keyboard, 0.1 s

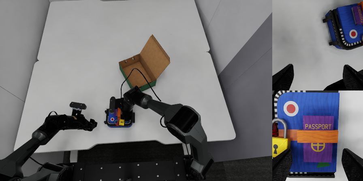R -69 875 300, -23 97 0, 0 0 100, 67. L -241 832 229, 28 93 24, 94 -21 -28, 70. Camera 939, 0 90 44, 100 1 0

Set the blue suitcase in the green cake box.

R> a2 r2 s1 j4 L> x1
